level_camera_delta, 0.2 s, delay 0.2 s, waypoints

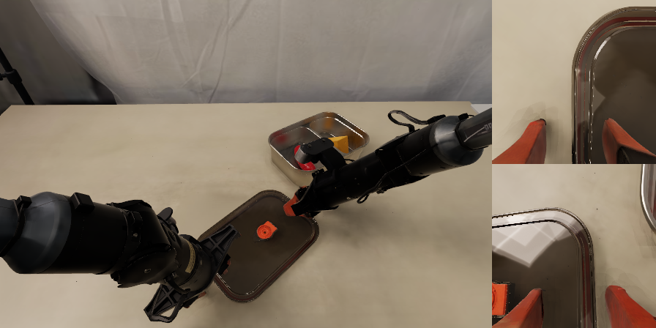R 98 446 335, -56 79 25, 71 29 64, 45. L -67 453 191, 20 95 24, 71 -31 63, 39. Camera 476, -1 71 71, 100 1 0

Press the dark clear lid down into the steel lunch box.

R501506499497500499501 L503499504501499499499
